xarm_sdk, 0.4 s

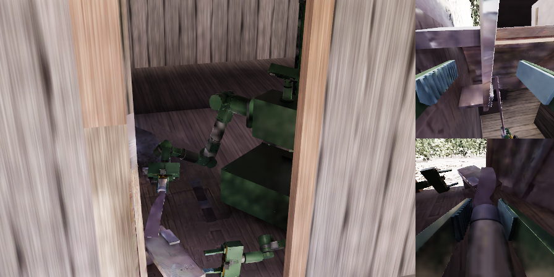R 560 -368 219, 73 56 -39, 61 -79 0, 37. L 737 51 118, 83 -54 12, -13 3 99, 86. Base. Camera 2025 1117 1512, -69 -57 -44, -63 77 0
right.set_servo_cartesian([559.8, -368.4, 219.0, 179.8, -67.0, 37.9])
right.set_gripper_position(367)
left.set_servo_cartesian([736.6, 51.4, 118.1, 83.1, -2.6, 57.1])
left.set_gripper_position(850)
base.move(0.0, 0.0, 0.0)

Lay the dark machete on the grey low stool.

right.set_servo_cartesian([484.0, -466.5, 226.7, 182.2, -66.8, 21.1])
right.set_gripper_position(0)
left.set_servo_cartesian([736.7, 51.5, 118.1, 83.1, -2.5, 57.1])
base.move(-0.1, 0.0, 0.0)
